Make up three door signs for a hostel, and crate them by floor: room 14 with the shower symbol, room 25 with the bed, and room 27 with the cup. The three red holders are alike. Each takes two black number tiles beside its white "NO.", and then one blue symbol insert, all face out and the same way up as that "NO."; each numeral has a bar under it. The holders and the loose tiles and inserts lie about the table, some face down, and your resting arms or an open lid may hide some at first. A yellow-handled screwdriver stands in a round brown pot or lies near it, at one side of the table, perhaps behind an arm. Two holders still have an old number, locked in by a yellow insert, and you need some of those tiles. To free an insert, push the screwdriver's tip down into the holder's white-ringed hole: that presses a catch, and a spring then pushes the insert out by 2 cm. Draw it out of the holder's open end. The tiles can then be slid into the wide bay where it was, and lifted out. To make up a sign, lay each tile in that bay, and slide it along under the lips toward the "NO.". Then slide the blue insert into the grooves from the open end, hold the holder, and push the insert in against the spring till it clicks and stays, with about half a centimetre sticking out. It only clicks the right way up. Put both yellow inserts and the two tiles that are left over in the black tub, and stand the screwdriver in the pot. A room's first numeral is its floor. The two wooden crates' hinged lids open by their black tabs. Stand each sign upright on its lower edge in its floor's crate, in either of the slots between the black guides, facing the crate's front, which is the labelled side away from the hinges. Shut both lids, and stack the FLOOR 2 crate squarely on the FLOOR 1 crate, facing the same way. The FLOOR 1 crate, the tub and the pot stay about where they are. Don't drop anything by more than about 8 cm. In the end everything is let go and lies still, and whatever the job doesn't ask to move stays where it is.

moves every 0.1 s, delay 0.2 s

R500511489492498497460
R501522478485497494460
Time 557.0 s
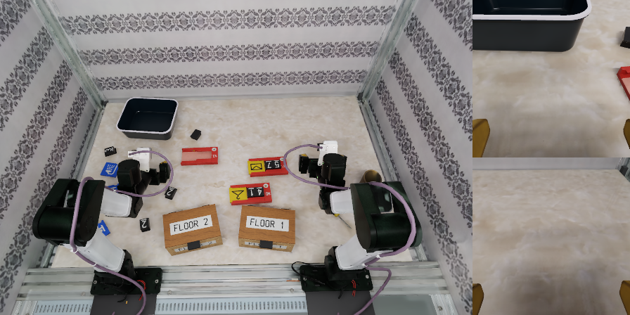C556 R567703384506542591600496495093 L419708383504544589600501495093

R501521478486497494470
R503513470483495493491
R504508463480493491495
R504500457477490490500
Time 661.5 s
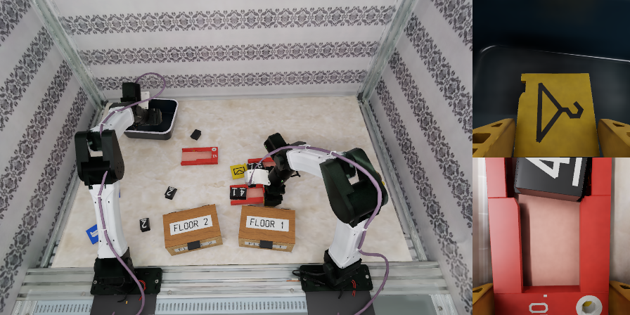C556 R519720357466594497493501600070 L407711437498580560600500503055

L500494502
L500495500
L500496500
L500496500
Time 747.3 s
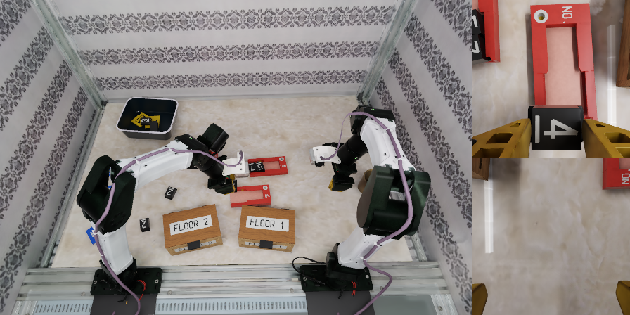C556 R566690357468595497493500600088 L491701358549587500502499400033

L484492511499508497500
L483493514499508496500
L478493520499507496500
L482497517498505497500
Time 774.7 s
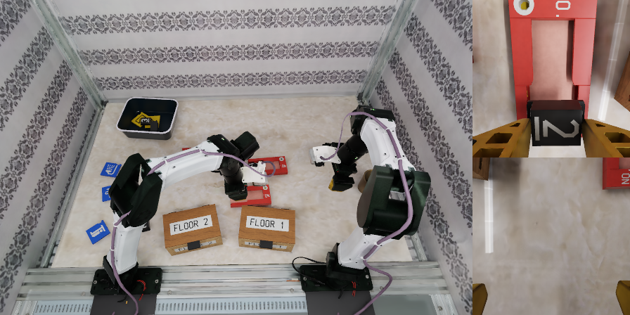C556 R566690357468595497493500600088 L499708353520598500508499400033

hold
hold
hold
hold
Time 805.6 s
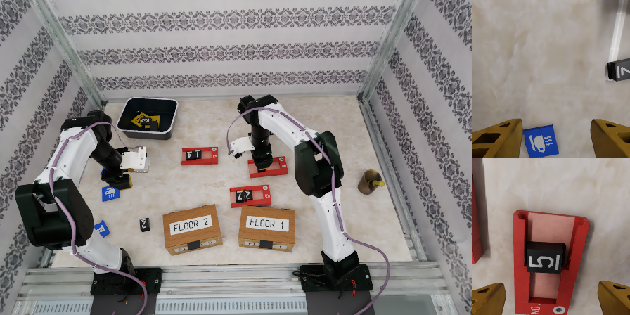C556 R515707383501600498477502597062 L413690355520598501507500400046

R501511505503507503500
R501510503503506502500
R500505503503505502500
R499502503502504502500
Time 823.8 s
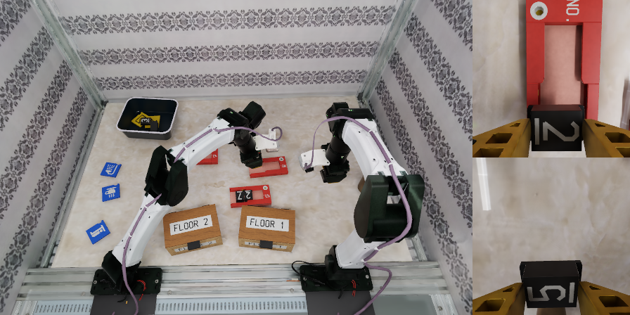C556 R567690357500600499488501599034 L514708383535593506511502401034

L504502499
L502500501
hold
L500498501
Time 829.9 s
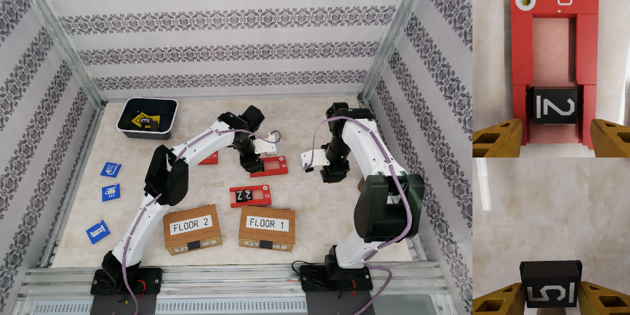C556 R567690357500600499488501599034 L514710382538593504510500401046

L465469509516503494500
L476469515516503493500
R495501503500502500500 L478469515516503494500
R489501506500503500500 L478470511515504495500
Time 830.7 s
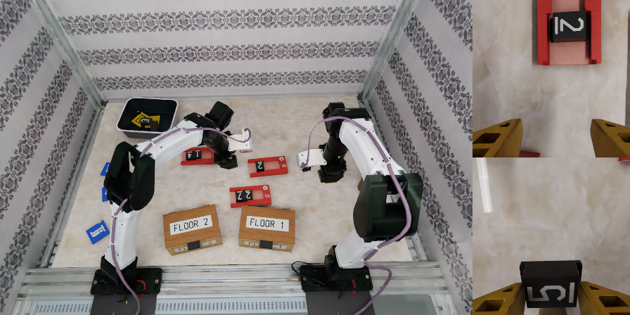C556 R563691358500600498491502600034 L490702382540590515509513401046

R466502522501503499500 L465479502509504499500
R472502519501503499500 L472478502508504499500
R472502519501503499500 L473477502508504499500
R471501519 L472478500507505499500
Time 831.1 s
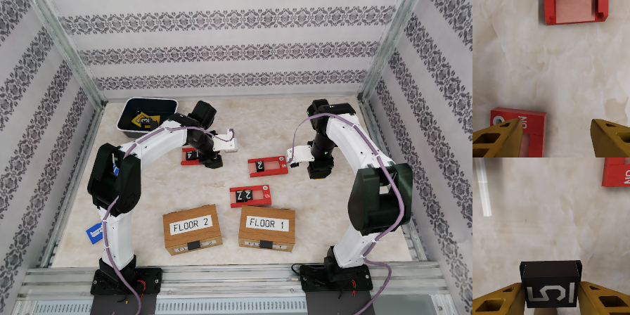C556 R556691362500600498491502600034 L480701383538591517509515402046

R466501522 L465480497505505500500
R472502518500501499500 L471481498504505499500
R472503517 L471482495502505499500
R472503516 L471483491500506499500
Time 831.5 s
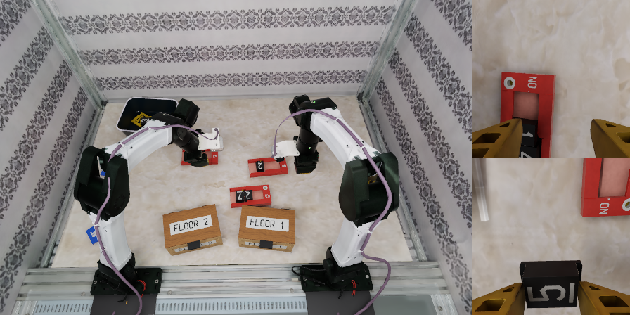C556 R546692367500600499492501600034 L468700384536591521509519402046

R466503517498501498500 L465484488499506499500
R472504513498501498500 L471483489499505499500
R472505515499500498500 L471483488498506499500
R471506517500500499500 L472483487497506499500
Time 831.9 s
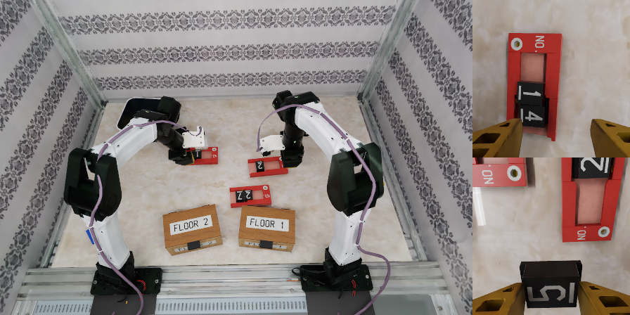C556 R536692373500600499491501600034 L455698385534592520509518402046

R465507523501500499500 L467482488496506498500
R470507519501500499500 L473481491498505498500
R477516514501500499500 L474477493498506497500
R484524510500499498500 L474475493497506496500
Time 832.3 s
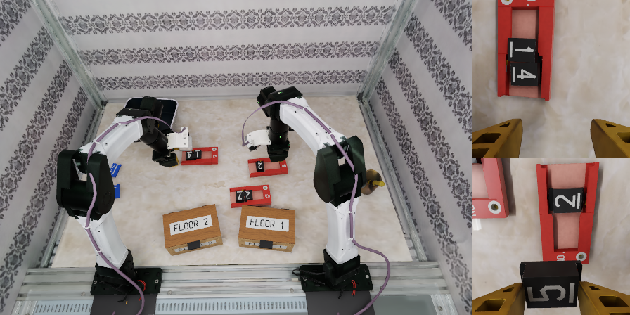C556 R526693379499600501491499600034 L442699382532594515508513401046

R485531512 L469475494495506496500
R485530514502499499500 L474481493495505496500
R489527511 L476488494493504496500
R494522507502499499500 L480493495491503496500
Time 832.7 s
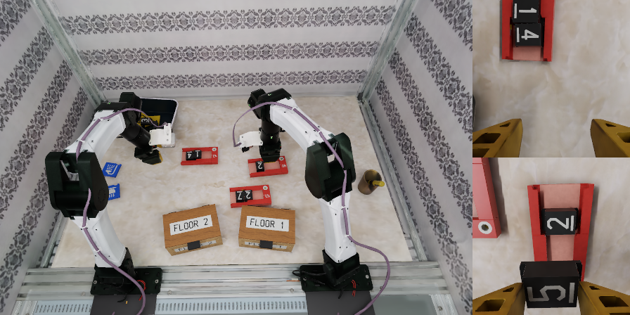C556 R521700381500600498490502599034 L428693383532594513509511401046

R497520504 L481491499492502495500
R497517503 L483490499494502495500
R497518503501499498500 L488490496494502495500
R497515503 L498492495495503495500
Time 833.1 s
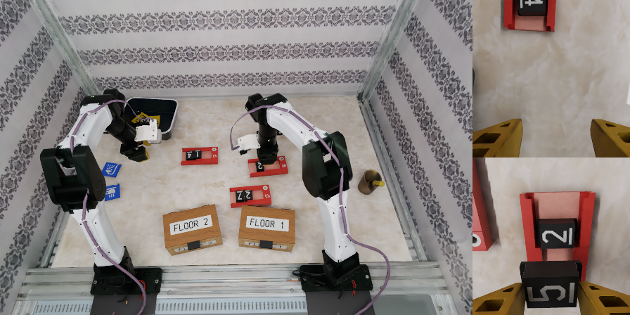C556 R520703381500600499490501599034 L418693384533594508510505401046

R496511504 L501493497496503495500
R497511504 L502493499497502495500
R497511503 L500493501497501496500
R497511503 L499493502498501496500
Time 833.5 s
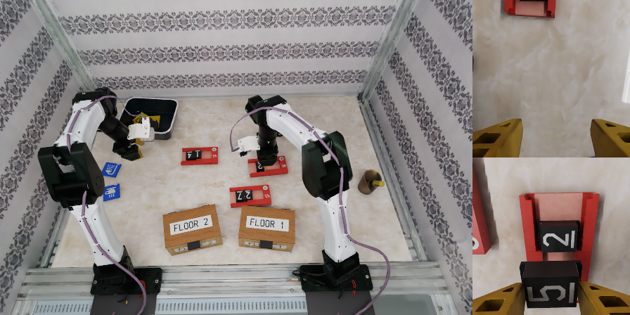C556 R520704381500600499489501599034 L415692384533594505510502400046

R498511503 L500493501497501496500
R498510503 L500494501497501496500
R499508502 L501494501497501496500
R500504502 L503494499497501496500
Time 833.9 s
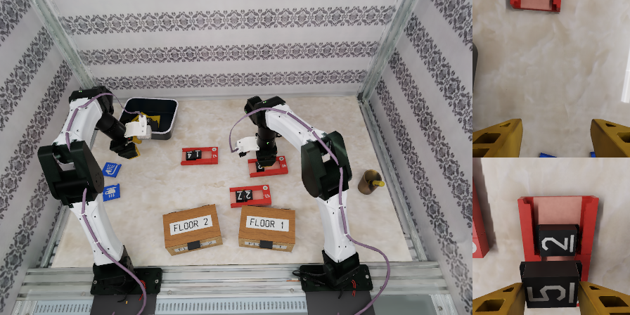C556 R519706381500600499489501599034 L412692386534594505511501401046

L506494497498501496500
L507494496498502496500
L508494496498502496500
L508495496498502496500
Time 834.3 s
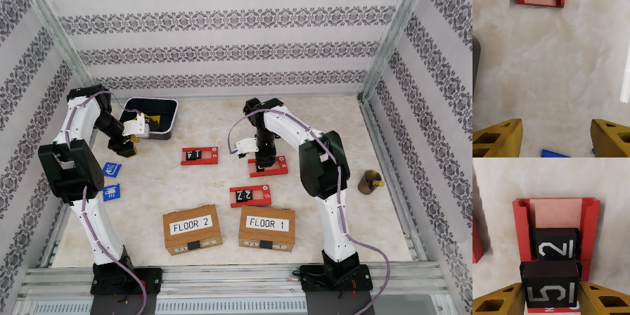C556 R519707382502600500489501599034 L411692386534594505512501401046

L508494497498502496500
L507495498499502496500
L505497498499501497500
L504499498
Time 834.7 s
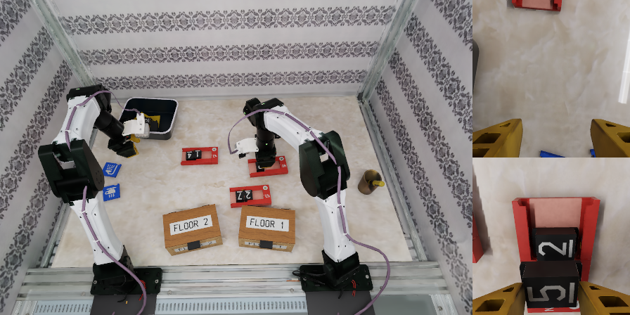C556 R519707382502600500489501599034 L412690386536593504511500401046

L502500499
hold
hold
hold
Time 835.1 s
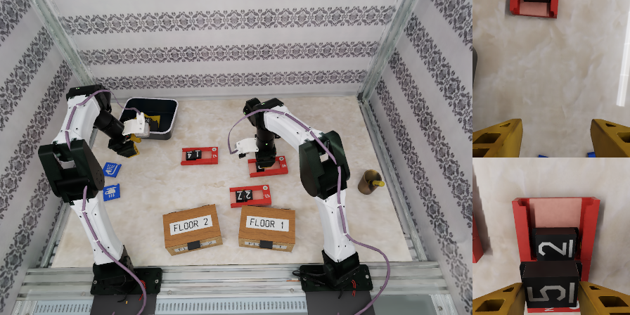C556 R519707382502600500489501599034 L413690385538593502510498401046

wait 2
R492500500
R484501500
R476502501
R475502500499500501500
R481501499
R489503498
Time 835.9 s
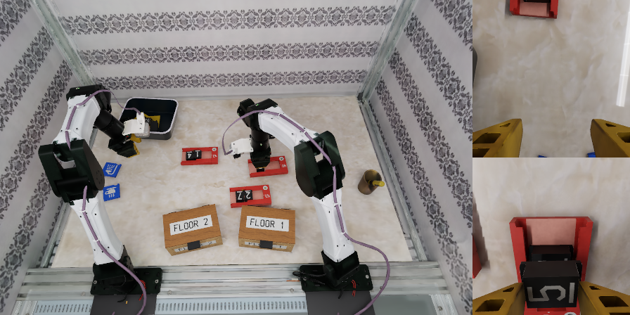C556 R512708383501600501487499599034 L413690385538593502510498401046

R494505497498502500500
R496507497498502499500
R496506497
R497508498
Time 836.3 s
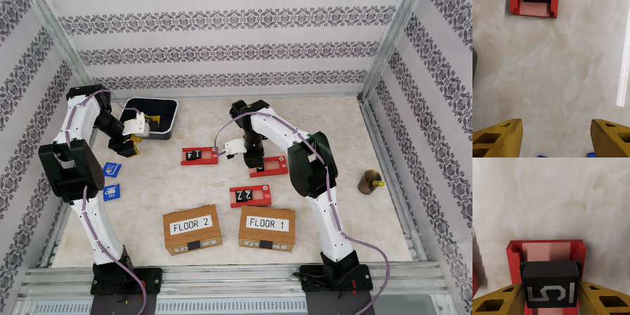C556 R509709383501600501488499599034 L413690385538593502510498401046

R499508500
R500509501
R500511501
R500511501
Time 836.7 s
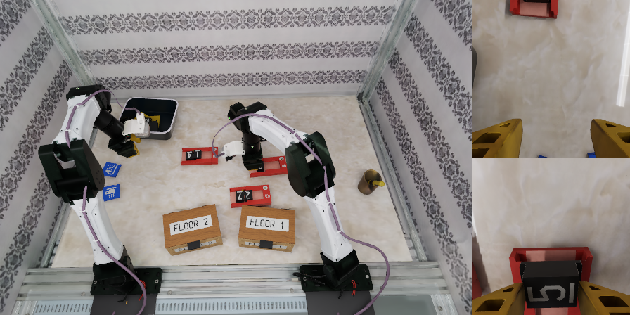C556 R509711382502600500489501599034 L413690385538593502510498401046

R501510500
R501508499
R501507499
R501506499
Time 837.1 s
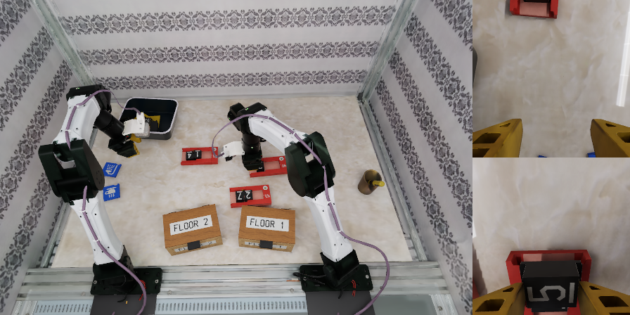C556 R508712382501600500489500599034 L413690385538593502510498401046

R500503501
hold
hold
hold
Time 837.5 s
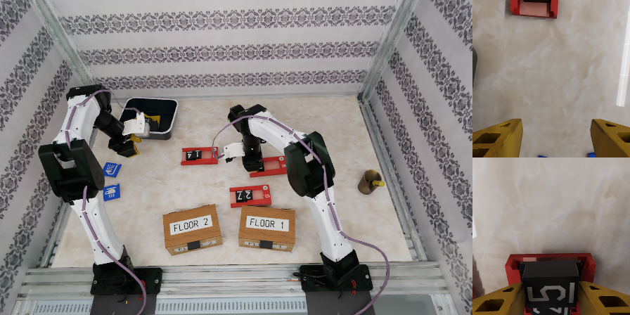C556 R509714382502600500489501599034 L413690385538593502510498401046

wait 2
R501501501
R501503502
R502504502
R504506502
R508505502
R512504501
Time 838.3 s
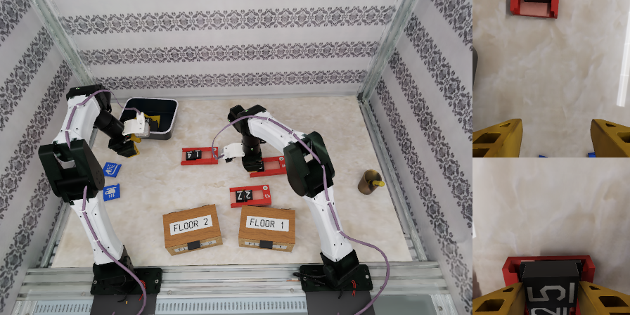C556 R508714382502600500489500599034 L413690385538593502510499401046

R514502502
R513499503
R511495503
R510495502
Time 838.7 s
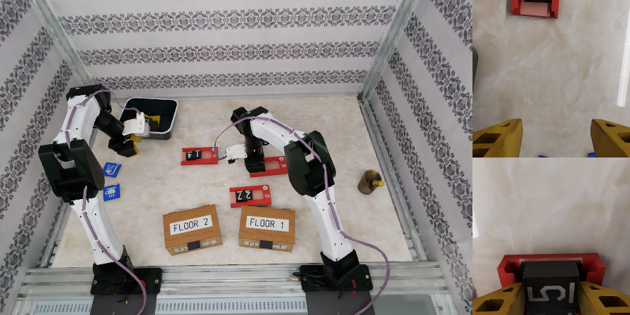C556 R511717382502600498490502599034 L413690386538593503510499401046

R513497502
R515499501501501500500
R516500501
R515499501
